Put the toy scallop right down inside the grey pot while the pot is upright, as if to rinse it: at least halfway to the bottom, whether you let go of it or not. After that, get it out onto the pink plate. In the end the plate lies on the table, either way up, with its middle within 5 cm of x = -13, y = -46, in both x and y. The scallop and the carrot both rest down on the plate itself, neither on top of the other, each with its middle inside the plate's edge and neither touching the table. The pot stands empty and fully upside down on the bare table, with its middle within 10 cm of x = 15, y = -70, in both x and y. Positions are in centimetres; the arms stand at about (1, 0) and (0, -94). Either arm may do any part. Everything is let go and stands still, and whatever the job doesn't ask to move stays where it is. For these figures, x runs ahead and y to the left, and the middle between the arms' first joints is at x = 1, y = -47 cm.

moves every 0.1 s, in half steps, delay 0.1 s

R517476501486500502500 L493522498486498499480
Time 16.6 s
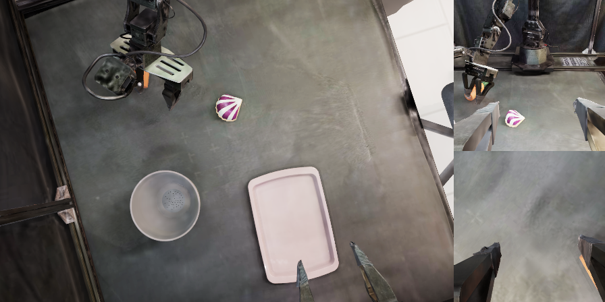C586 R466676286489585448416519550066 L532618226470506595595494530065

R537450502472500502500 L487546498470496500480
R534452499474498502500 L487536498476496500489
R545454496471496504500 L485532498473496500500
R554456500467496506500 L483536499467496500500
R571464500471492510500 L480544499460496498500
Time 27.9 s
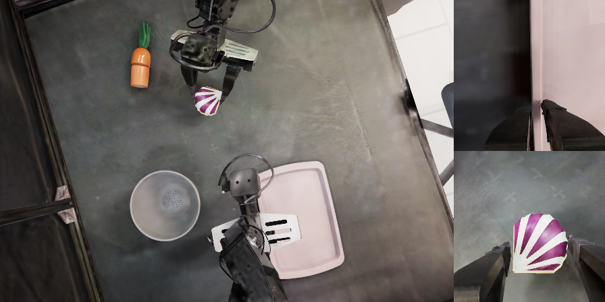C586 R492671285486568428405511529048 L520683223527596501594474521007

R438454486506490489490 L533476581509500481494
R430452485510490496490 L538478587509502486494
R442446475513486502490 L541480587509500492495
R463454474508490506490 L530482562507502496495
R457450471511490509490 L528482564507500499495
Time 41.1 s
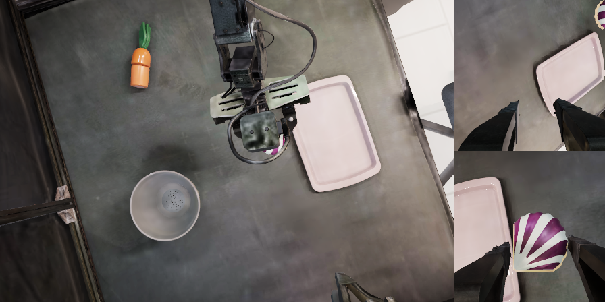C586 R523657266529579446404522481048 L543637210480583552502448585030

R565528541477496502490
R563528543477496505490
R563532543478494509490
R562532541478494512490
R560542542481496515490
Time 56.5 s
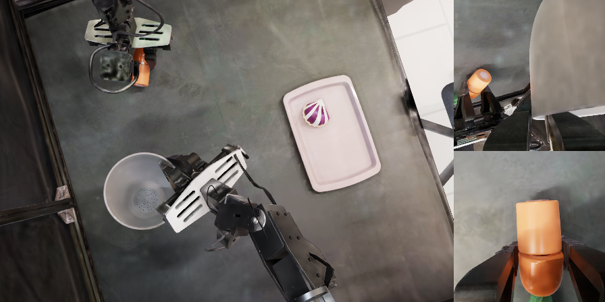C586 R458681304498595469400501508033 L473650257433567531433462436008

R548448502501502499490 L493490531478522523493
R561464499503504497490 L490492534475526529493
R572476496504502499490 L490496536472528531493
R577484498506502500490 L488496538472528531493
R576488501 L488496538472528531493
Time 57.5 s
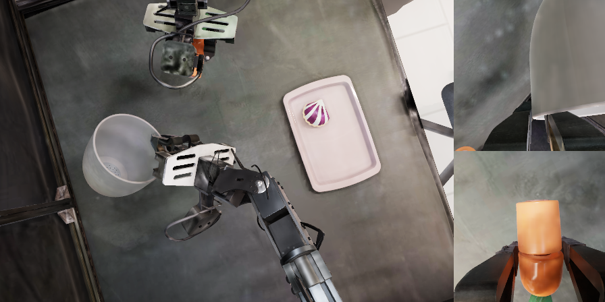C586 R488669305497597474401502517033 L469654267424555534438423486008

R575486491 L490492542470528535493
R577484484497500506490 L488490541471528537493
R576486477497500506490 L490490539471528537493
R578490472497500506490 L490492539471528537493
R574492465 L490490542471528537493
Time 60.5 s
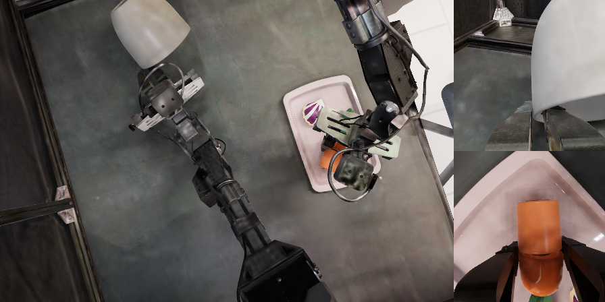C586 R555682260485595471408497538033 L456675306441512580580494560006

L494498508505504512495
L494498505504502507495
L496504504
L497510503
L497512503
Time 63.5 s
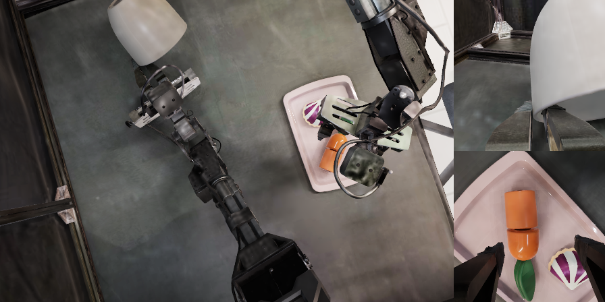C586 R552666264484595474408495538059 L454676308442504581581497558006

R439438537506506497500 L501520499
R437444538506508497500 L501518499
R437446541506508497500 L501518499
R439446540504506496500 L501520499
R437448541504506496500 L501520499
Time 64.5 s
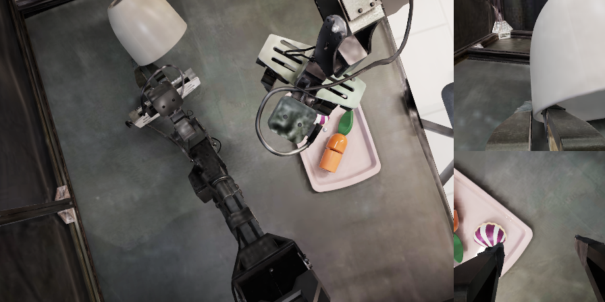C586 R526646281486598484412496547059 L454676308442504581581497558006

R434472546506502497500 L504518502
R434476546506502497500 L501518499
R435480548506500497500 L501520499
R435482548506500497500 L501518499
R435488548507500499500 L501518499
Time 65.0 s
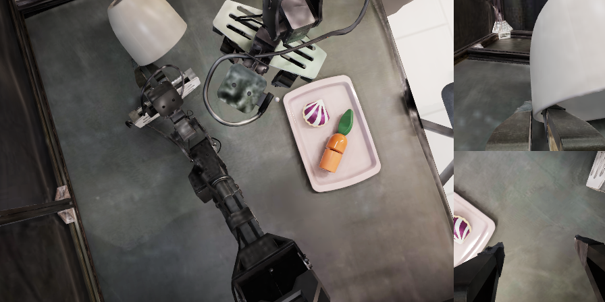C586 R511640291488598487413496548059 L454676308442504581581497558006

R434490549507500499500 L504518502
R434494549507500499500 L501518499
R434498549509500498500 L501520499
R434500549509500498500 L504520499
R434502549509500498500 L501518499
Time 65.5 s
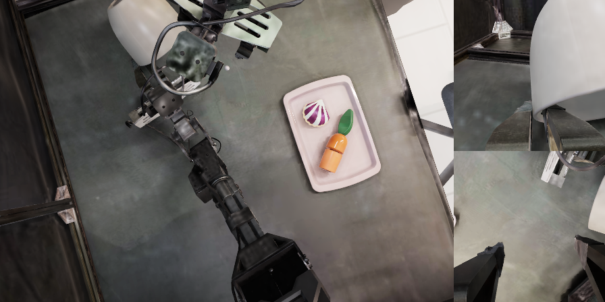C586 R497638301489599492412495548059 L454676308442504581581497558006

R435500548506502497500 L501520499
R437502549506504497500 L501520499
R437502549506506497500 L504518502
R437502549507508496500 L504518499
R437504549506510495500 L501518499
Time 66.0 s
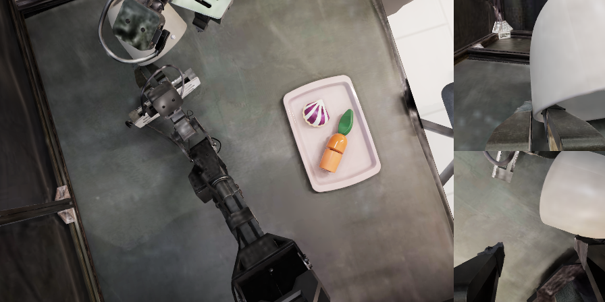C586 R483638311490599495413494549059 L454676308442504581581497558006

R437504549506512495500 L501520499
R435504548504514496500 L504520499494502503495
R437504547506514495500 L504518499
R438504548506516495500 L504520499
R438504548505516493500 L504520499
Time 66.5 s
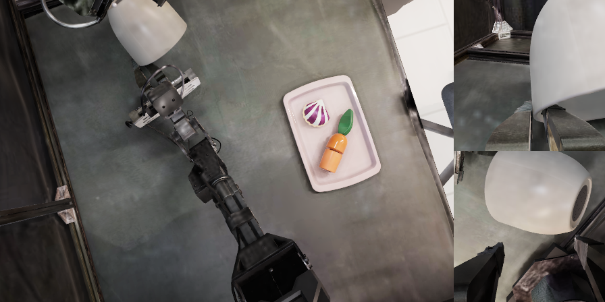C586 R467638322493600498419495558059 L454676308442504581581498558006

R437504547505518493500 L503516500
R437504547506518492500 L503518500
R438508545505520490500 L504520499
R440510544503518489500 L503520500
R449526533502516490500 L504520499
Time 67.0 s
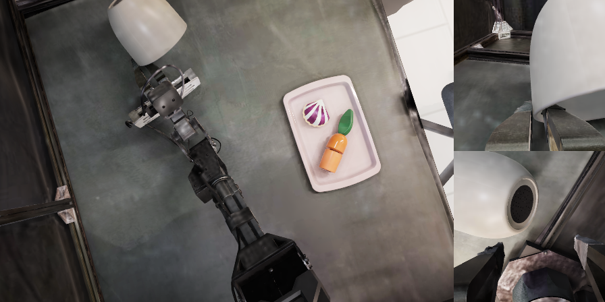C586 R453638333497600501427497569059 L454676308442504581581498558006

R458540522502512493500 L503518500
R478534509500506494500 L503520500
R494536500 L503518500
R503538494 L503518500
R505542493 L503518500
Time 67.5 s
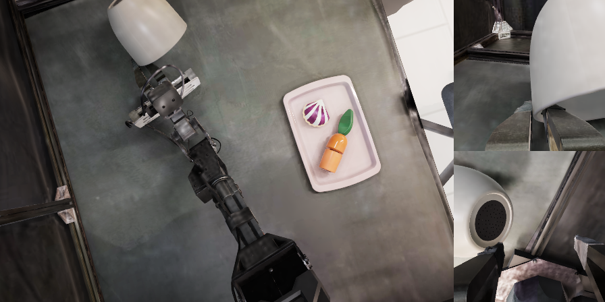C586 R446644338499600501433499574059 L454676308442504581581498558006

R506538492 L504520499
R509532492 L503518500
R509522492 L503518500
R506518492 L503518500
R506520492 L503518500
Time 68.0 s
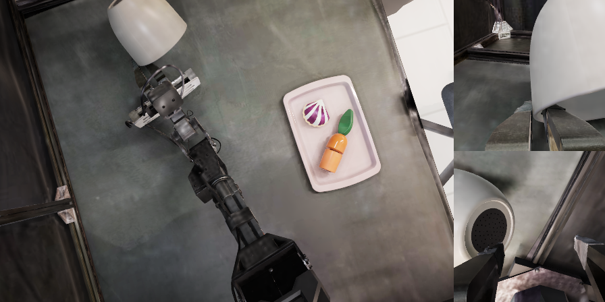C586 R447650337499600501432499574059 L454676308442504581581498558006

R507522493 L503518500
R509522492 L503518500
R509522492 L503518500
R507516493 L503518500
R506510495 L503518500
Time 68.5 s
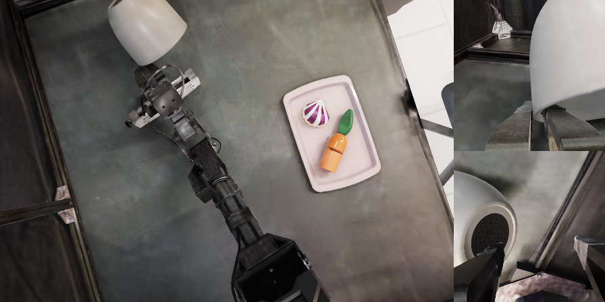C586 R447653336499600501432499574059 L454676308442504581581498558006

R504508496 L503518500
R504506496 L503518500
R504506496 L503518500
R504506496 L503518500
R504504496 L503518500
R503502497 L503518500
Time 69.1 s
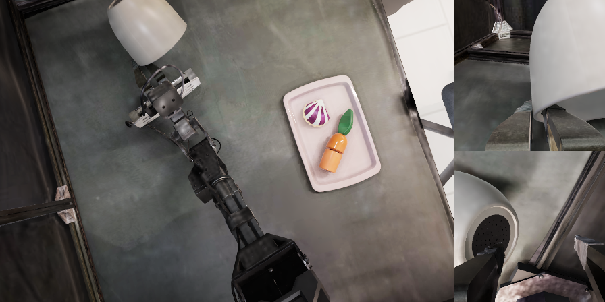C586 R447654336500600501432499574059 L454676308442504581581498558006

L503518500
L503518500
L503518500
L503518500
L503518500
R506500492 L503512500496500501540
R511498485 L503506500496500501540
R515498481 L509496492493502498540
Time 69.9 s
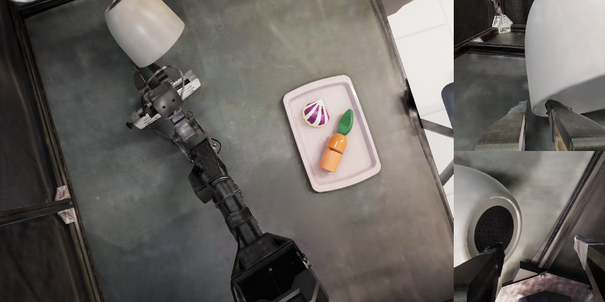C586 R448655335501600502432499574059 L454679307442507581581499558025

R515498481 L513484485492502497525
R517498480 L516470482490500495512
R517498480 L516462482492500494500
R515498478 L517468480486500491500
R514498479 L517468480481500488500
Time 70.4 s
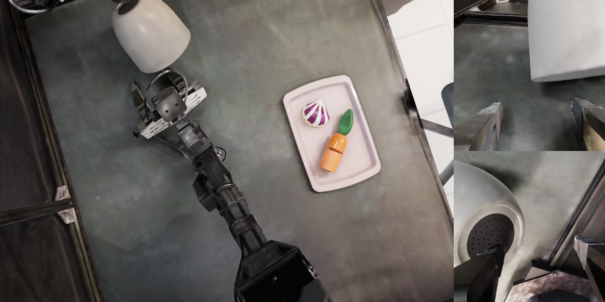C586 R452655332501600502432499574059 L458685302443521579581499558060

R514494477 L516476482475502485500
R514490474 L516484485473502482500
R508462479 L518490481473502482500
R503436489 L521494478474500483500
R499418496 L522494474482500489500
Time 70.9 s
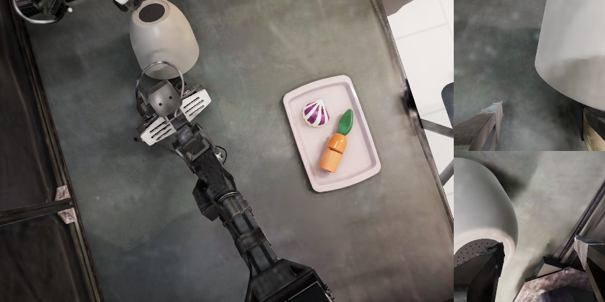C586 R456652328502600503432499573059 L461685296448546572581500558060

R497412497 L528496472490502492500
R497410497 L528494469
R497412497 L528494469497502500500
R497440497 L527492467
R499470499 L528492469
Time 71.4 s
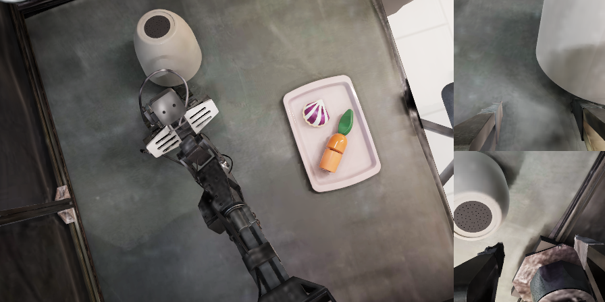C586 R455635327502600503432499573059 L466685289451553569581499559060

R497486497 L534490463
R497490497 L540484455
R497490497 L545472451503504506500
R497492497 L546462450505504506500
R499494499 L543436458511502509500
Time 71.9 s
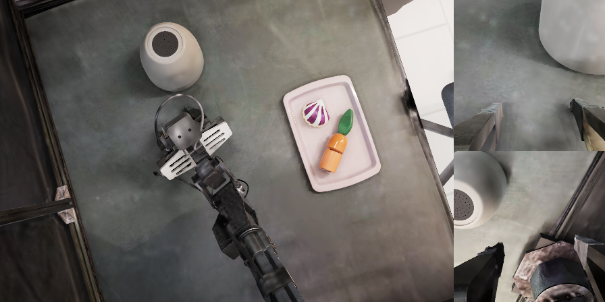C586 R455633327502600503432499573059 L473685277451555568581500559060

L535416468516502512500
L528410477518502514500
L517430489515502511500
L516438494514502509500
L517442495514502509500
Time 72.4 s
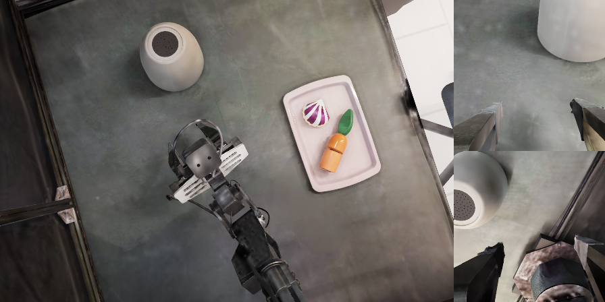C586 R455632327501600502432499573059 L479676269449549570581500559060

L516442496512502510500
L514446498511502509500
L511452501510502508500
L510456502510502508500
L510460502510502508500
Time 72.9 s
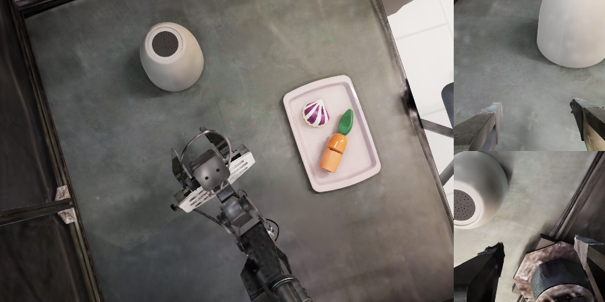C586 R455632327501600502432499573059 L481670266447545572581500559060

L510462502508504506500
L511460503508504506500
L507462502508502506500
L504468504508500506500
L504474507507502505500
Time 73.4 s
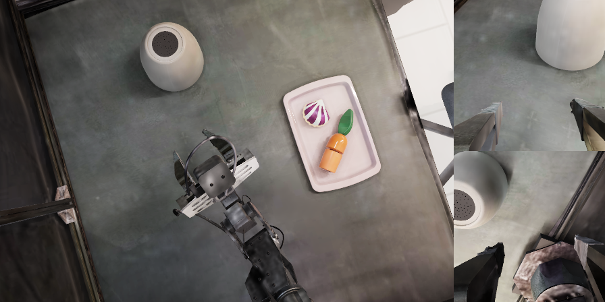C586 R455632327501600502432499573059 L483666265447543573581500559060

L502476509507502505500
L502476509505502506500
L502476509507502505500
L501474510507502505500
L502480509504502504500
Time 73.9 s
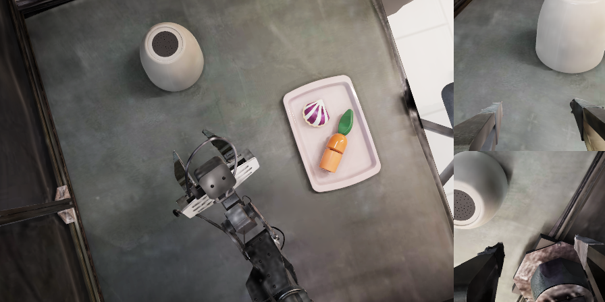C586 R455632327501600502432499573059 L483665265447541574581500558060

L503490506
L501494504
L500494503
L499496501
hold
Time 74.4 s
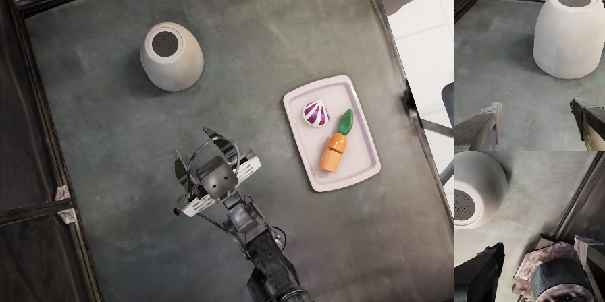C586 R455632327501600502432499573059 L483664266447540575582500558060

hold
hold
hold
hold
hold
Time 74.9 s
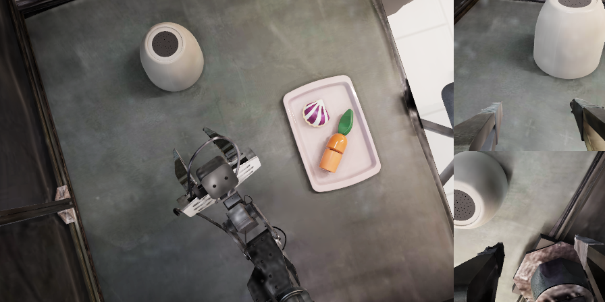C586 R455632327501600502432499573059 L483663266447540575582500558060

hold
hold
hold
hold
hold
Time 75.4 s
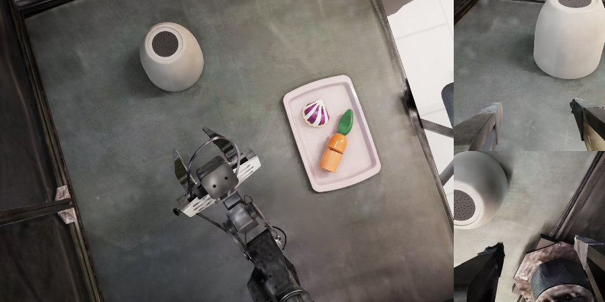C586 R455632327501600502432499573059 L483663266447540575582500558060

hold
hold
hold
hold
hold
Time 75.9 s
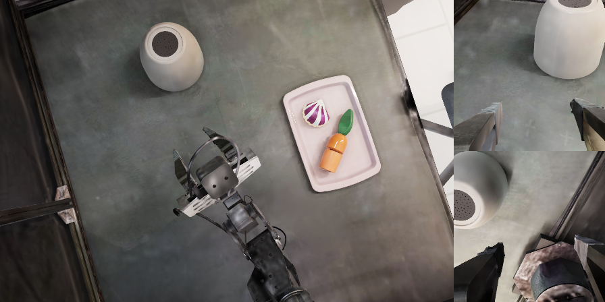C586 R455632327501600502432499573059 L483663266447540575582500558060

done
